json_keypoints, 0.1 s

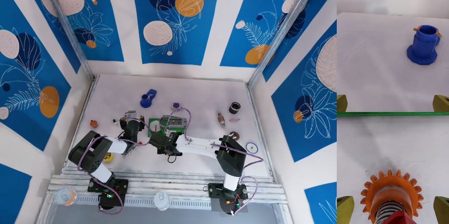R 192 2 65, 33 1 -95, 1 -100 0, 76. L 367 226 92, 93 15 -34, 16 -99 -1, 81. Camera -165 18 991, 55 0 -84, 4 -100 3
{"right": {"points": [152.9, 0.7, 178.8, 191.2, 49.6, 65.4, 192.7, -46.5, 65.2]}, "left": {"points": [255.3, 208.2, 132.7, 374.6, 176.6, 91.5, 358.6, 276.2, 92.3]}}

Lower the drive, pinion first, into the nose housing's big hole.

{"right": {"points": [152.9, 0.7, 178.8, 191.2, 47.7, 65.4, 192.6, -44.5, 65.1]}, "left": {"points": [255.3, 208.2, 132.8, 374.7, 176.3, 91.8, 358.7, 276.4, 92.5]}}
